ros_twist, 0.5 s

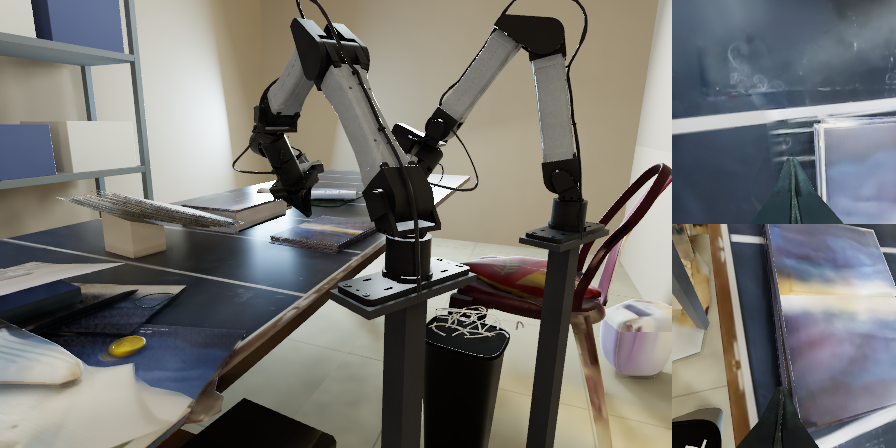R 271 13 38, 2 71 -70, 93 25 28, 0. L 444 105 30, 3 -47 -88, -90 -40 18, 0. Camera -390 647 230, 78 -59 -23, -60 -80 0

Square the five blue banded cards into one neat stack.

right_twist: {linear: {x: -0.001, y: -0.001, z: -0.020}, angular: {x: 0.00, y: 0.00, z: 0.00}}
right_gripper: {position: 0.000}
left_twist: {linear: {x: -0.001, y: 0.000, z: -0.016}, angular: {x: 0.00, y: 0.01, z: 0.00}}
left_gripper: {position: 0.000}
